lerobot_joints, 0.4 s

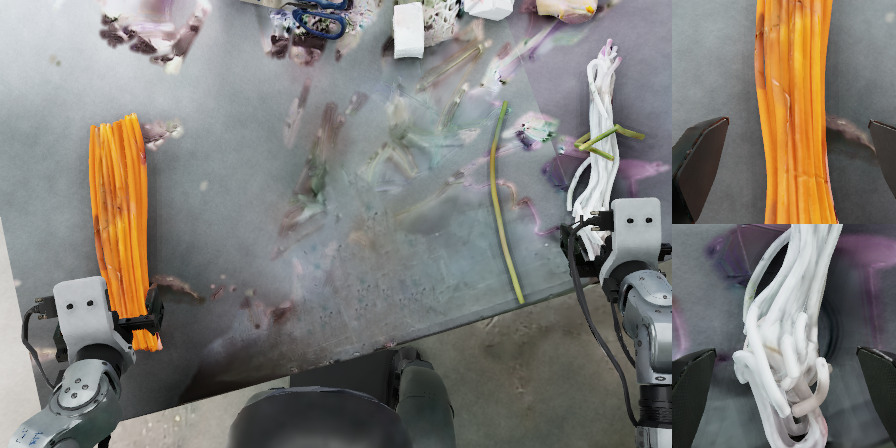R joints -12 -57 -3 3 52 45 11, 292 -321 27, 65 3 -76, 6 -100 0, 77. L joints 46 62 32 -49 -88 28 35, 181 264 73, 68 12 -73, 18 -98 0, 81. Camera 148 3 853, 16 1 -99, 4 -100 0
{"right_j1.pos": -12.1, "right_j2.pos": -57.4, "right_j3.pos": -3.4, "right_j4.pos": 2.5, "right_j5.pos": 52.0, "right_j6.pos": 45.4, "right_j7.pos": 10.9, "right_grip.pos": 94, "left_j1.pos": 45.9, "left_j2.pos": 61.9, "left_j3.pos": 32.2, "left_j4.pos": -48.9, "left_j5.pos": -87.7, "left_j6.pos": 28.0, "left_j7.pos": 34.5, "left_grip.pos": 99}

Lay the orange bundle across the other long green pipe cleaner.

{"right_j1.pos": 7.2, "right_j2.pos": -61.3, "right_j3.pos": -19.9, "right_j4.pos": -19.5, "right_j5.pos": 60.2, "right_j6.pos": 46.5, "right_j7.pos": 10.9, "right_grip.pos": 95, "left_j1.pos": 45.9, "left_j2.pos": 61.9, "left_j3.pos": 32.2, "left_j4.pos": -48.9, "left_j5.pos": -87.7, "left_j6.pos": 28.0, "left_j7.pos": 34.5, "left_grip.pos": 100}
